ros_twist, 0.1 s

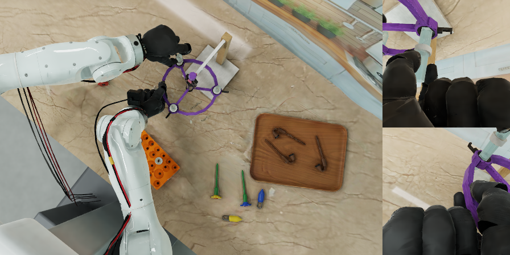R 507 93 106, 100 1 -5, 5 -22 97, 12, tips -22 -121 185, -7 -145 193, -24 -119 109, -11 -114 98, 0 -120 88. L 588 92 170, 2 -46 -89, 100 -1 2, 12, tips -33 141 198, -27 154 190, -32 128 106, -16 126 95, -5 130 83. Camera 352 -123 1292, 9 6 -99, 61 -79 0

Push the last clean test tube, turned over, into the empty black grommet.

right_twist: {linear: {x: 0.000, y: 0.000, z: 0.000}, angular: {x: 0.00, y: 0.00, z: 0.00}}
right_gripper: {position: 0.000}
right_thumb: {thumb_x: 0.000, thumb_y: 0.000, thumb_z: 0.000}
right_index: {index_x: 0.000, index_y: 0.000, index_z: 0.000}
right_middle: {middle_x: 0.000, middle_y: 0.000, middle_z: 0.000}
right_ring: {ring_x: 0.000, ring_y: 0.000, ring_z: 0.000}
right_little: {little_x: 0.000, little_y: 0.000, little_z: 0.000}
left_twist: {linear: {x: 0.001, y: 0.004, z: -0.029}, angular: {x: 0.00, y: 0.00, z: 0.00}}
left_gripper: {position: 0.000}
left_thumb: {thumb_x: 0.000, thumb_y: 0.000, thumb_z: 0.000}
left_index: {index_x: 0.000, index_y: 0.000, index_z: 0.000}
left_middle: {middle_x: 0.000, middle_y: 0.000, middle_z: 0.000}
left_ring: {ring_x: 0.000, ring_y: 0.000, ring_z: 0.000}
left_little: {little_x: 0.000, little_y: 0.000, little_z: 0.000}
